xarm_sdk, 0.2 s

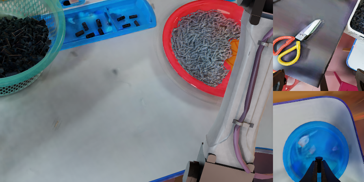R 276 -685 25, 27 -43 -86, -61 -77 19, 5. L 270 271 312, 47 0 -88, 1 -100 1, 90. Camera -16 97 765, 27 -49 -83, -74 -66 15
right.set_servo_cartesian([276.4, -684.7, 24.6, 167.4, -28.0, -32.6])
right.set_gripper_position(44)
left.set_servo_cartesian([270.1, 271.4, 311.6, 179.5, -28.3, 0.8])
left.set_gripper_position(850)

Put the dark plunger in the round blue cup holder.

right.set_servo_cartesian([278.3, -689.1, 13.5, 167.1, -28.2, -31.4])
right.set_gripper_position(1)
left.set_servo_cartesian([270.0, 271.3, 311.7, 179.5, -28.4, 0.8])
